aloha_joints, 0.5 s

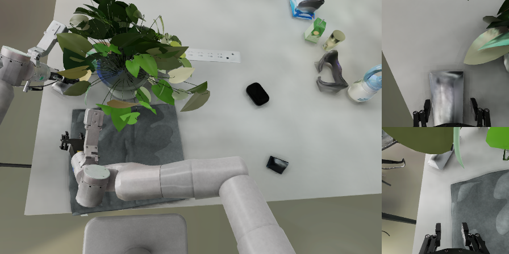R joints 58 -4 -101 -80 111 -26 -58, 429 191 57, 70 35 -62, 5 -89 -45, 35. L joints -58 26 49 -45 -30 53 -27, 652 242 41, 46 -22 -86, -44 -90 0, 68. Camera 147 -1 860, 36 -20 -91, -7 -98 19
[-1.014, 0.451, 0.855, -0.782, -0.522, 0.918, -0.468, 0.98, 1.018, -0.072, -1.771, -1.403, 1.938, -0.450, -1.013, 0.50]

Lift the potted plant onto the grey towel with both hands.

[-1.072, 0.480, 0.760, -0.933, -0.592, 1.112, -0.440, 1.00, 1.152, 0.101, -1.594, -1.558, 2.041, -0.179, -1.073, 0.51]
